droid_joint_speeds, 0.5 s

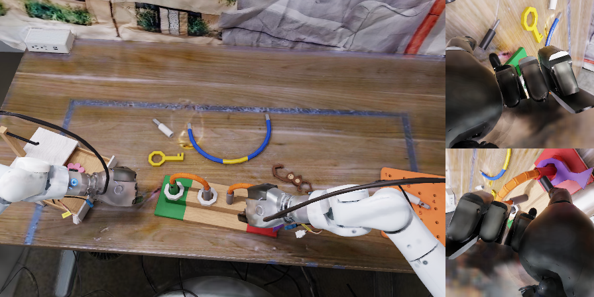R joints -44 -56 -17 -128 -65 59 24, 406 -96 132, 41 -5 -91, -10 -100 1, 34, tips -2 -140 244, -2 -186 245, 9 -146 145, 33 -145 138, 48 -147 128. L joints 48 67 19 -102 104 -53 29, 464 263 46, 48 10 -87, 20 -98 0, 26, tips -36 151 231, -35 185 230, -13 155 133, 7 158 128, 24 168 121. Camera -8 -32 1105, 51 4 -86, 8 -100 0

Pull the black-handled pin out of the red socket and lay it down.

[-0.02, 0.04, -0.04, 0.08, -0.23, 0.01, -0.17, 0.64, 0.000, 0.000, 0.000, 0.000, 0.000, 0.000, 0.000, 0.000, 0.000, 0.000, 0.000, 0.000, 0.000, 0.000, 0.000, 0.00, 0.00, 0.00, 0.00, 0.00, 0.00, 0.00, 0.70, 0.000, 0.000, 0.000, 0.000, 0.000, 0.000, 0.000, 0.000, 0.000, 0.000, 0.000, 0.000, 0.000, 0.000, 0.000]
